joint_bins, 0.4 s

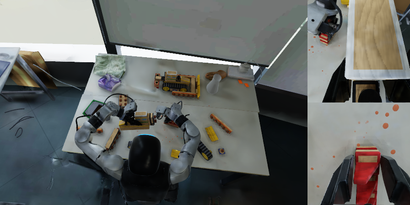R joints -83 -37 71 26 23 54 64, 358 -88 39, 8 23 -97, 96 -28 2, 31. L joints -90 78 -71 -4 -81 33 -64, 261 57 200, -11 -85 -51, -96 -3 26, 31. Camera -153 -39 1107, 51 3 -86, 7 -100 0

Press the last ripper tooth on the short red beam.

130 131 129 136 127 121 130 0 128 128 128 128 128 128 128 0
